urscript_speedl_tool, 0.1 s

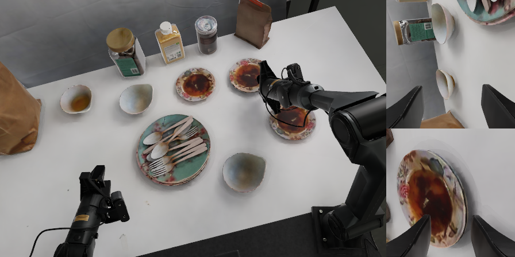R 122 787 513, -22 76 61, 25 65 -71, 38. L -321 686 203, -4 45 89, -3 89 -45, 50. Camera 838, -11 90 43, 99 12 0

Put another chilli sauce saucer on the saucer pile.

speedl(in_tool([-0.040, -0.045, -0.113, 0.12, -0.08, -0.09]), a=5) # right
rq_move(157) # right
speedl(in_tool([0.000, 0.000, 0.000, 0.00, 0.00, 0.00]), a=5) # left
rq_move(127) # left
